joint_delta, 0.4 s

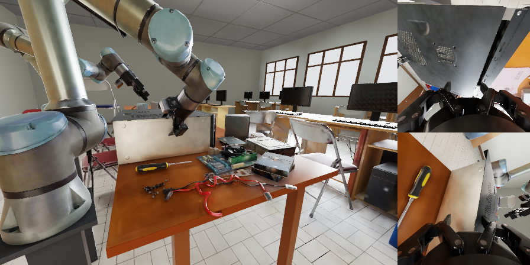R joints 58 -95 128 -85 -50 -51, 366 -175 148, -7 80 -59, -5 59 81, 82. L joints 55 -118 140 -153 -91 -28, 413 170 252, 52 -38 -77, 22 93 -31, 82. Camera 82 -757 271, 59 77 -24, 79 -61 0

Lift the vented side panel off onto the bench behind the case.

R490500499507494490501 L500500500500500500501
